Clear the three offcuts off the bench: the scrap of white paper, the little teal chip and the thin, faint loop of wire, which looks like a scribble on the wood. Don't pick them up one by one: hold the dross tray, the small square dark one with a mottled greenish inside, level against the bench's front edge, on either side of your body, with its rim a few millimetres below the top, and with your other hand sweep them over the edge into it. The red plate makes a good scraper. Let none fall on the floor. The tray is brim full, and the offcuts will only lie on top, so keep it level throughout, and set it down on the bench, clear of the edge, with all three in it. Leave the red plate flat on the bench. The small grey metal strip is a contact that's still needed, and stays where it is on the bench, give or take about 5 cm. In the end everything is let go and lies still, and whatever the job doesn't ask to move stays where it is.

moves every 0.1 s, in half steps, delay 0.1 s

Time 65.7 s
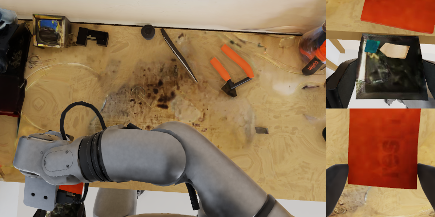C586 R456665240496599488403499525076e501606245 L448678215505559580600496496070e452612163

R526508501470520509490
R526508501470520509490
R526506501469520511490
R524504499469518512490
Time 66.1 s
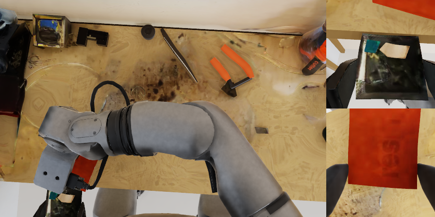C586 R461667244489596474408500539076e510608251 L448678214505560580600496496070e452612163

R522504499469518512490
R520504499471518515490
R520502501471518515490
R520500501471518517490
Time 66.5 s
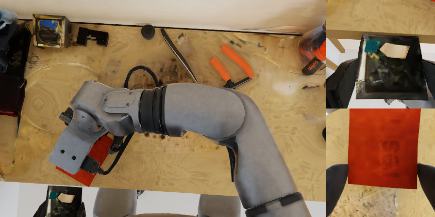C586 R466668246478590462414500551076e519612255 L448678214505560580600496496070e452612163

R518500499471518519490
R518498501473518519490
R516498501475518519490
R516496503475518521490e548534492
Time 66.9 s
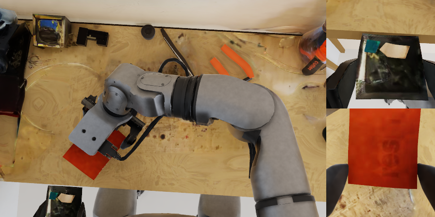C586 R471670249465581454421501562076e529617256 L448678214505560580600496496070e452612163

R516496503475518523490e549536488
R516496509477518523490
R517496511481518523490
R517498511479518523490
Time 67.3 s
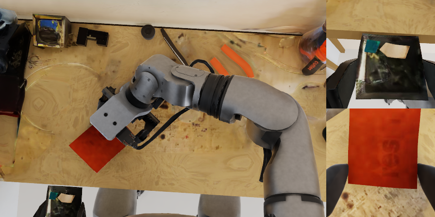C586 R475671251449570449430501571076e537622254 L448679214505560580600496496070e452612163

R514502507481516523490
R510506506483514521490
R506514504487510515490
R502520502491508512490
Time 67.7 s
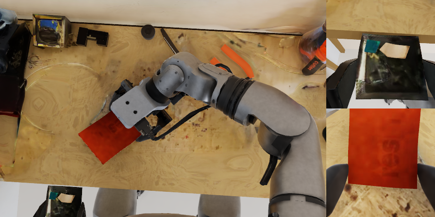C586 R479674253438560449437501578076e541626251 L448679214505560580600496496070e452612163

R500524500494506510490
R502528498494504506490
R506538496492504502490
R508534494492506498490
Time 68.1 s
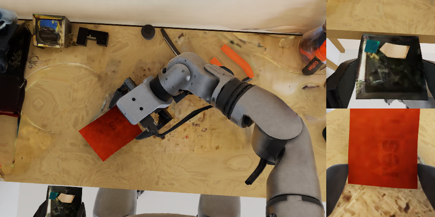C586 R477675254433553448436496577076e539629250 L448679214505560580600496496070e452612163

R512532495494506494490
R516518497499508488490
R520504499499508486490
R522494497501506484490
